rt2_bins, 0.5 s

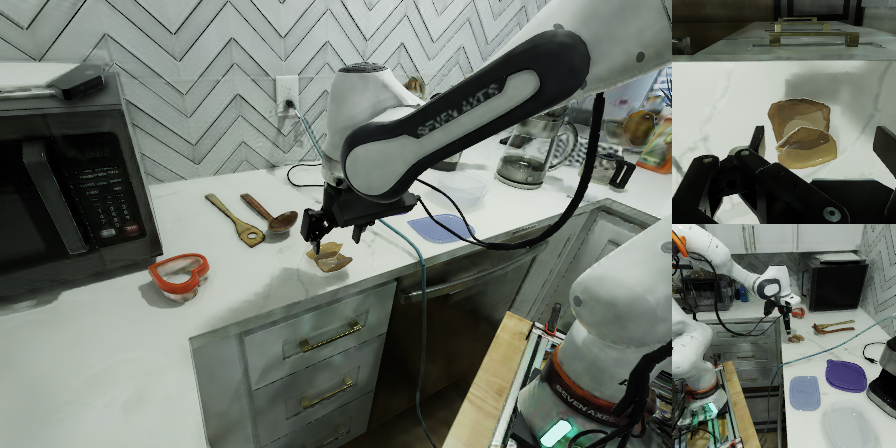R 461 102 72, 11 -6 -99, 40 92 -1, 87. Camera 137 527 468, 52 -67 -54, -77 -64 5

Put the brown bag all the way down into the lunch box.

0 142 116 133 133 138 126 0
